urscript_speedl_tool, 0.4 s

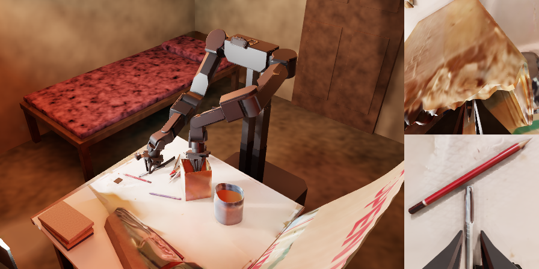R -265 1242 1493, -28 94 -21, -58 1 82, 22. L -18 1117 1341, -1 91 -42, 96 -11 -25, 11. Camera 1255, 0 56 83, 100 0 0

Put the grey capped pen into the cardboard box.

speedl(in_tool([0.004, -0.002, -0.003, 0.02, 0.02, 0.00]), a=5) # right
rq_move(224) # right
speedl(in_tool([0.000, 0.000, -0.001, 0.01, -0.01, 0.00]), a=5) # left
rq_move(200) # left
